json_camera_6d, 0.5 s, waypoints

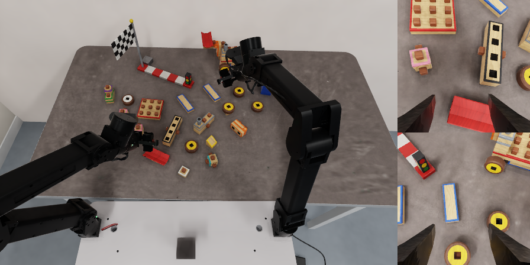R 121 -207 893, -27 -11 96, 91 -35 22, 53. L -191 19 822, 22 -11 97, 97 11 -21, 52. Camera 836, 1 -52 -86
{"right": {"position": [0.121, -0.207, 0.893], "rotation": [-0.309, -0.931, -0.196, 0.911, -0.349, 0.222], "gripper": 0.053}, "left": {"position": [-0.191, 0.019, 0.822], "rotation": [0.078, -0.988, -0.134, 0.973, 0.105, -0.206], "gripper": 0.052}}

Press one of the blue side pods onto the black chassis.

{"right": {"position": [0.074, -0.190, 1.011], "rotation": [-0.450, -0.891, -0.053, 0.852, -0.447, 0.272], "gripper": 0.053}, "left": {"position": [-0.132, 0.039, 0.864], "rotation": [0.293, -0.956, -0.005, 0.942, 0.289, -0.171], "gripper": 0.052}}
